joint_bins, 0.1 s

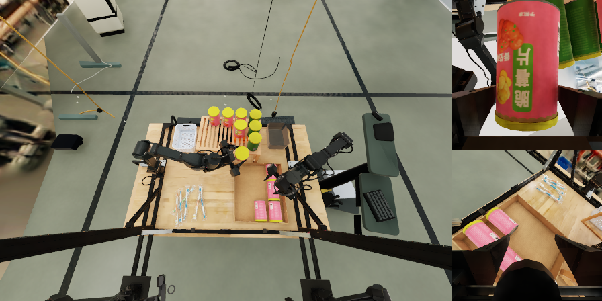R joints 34 52 49 -45 7 -13, -132 -229 203, -26 62 -74, 75 61 25, 79. L joints -8 103 77 11 -34 5, 17 -76 285, 43 -88 -21, 89 39 23, 69. Camera -287 -8 1014, 40 2 -91, 1 -100 -1

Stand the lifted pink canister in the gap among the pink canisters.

128 128 128 128 128 128 255 146 111 119 112 134 115 187
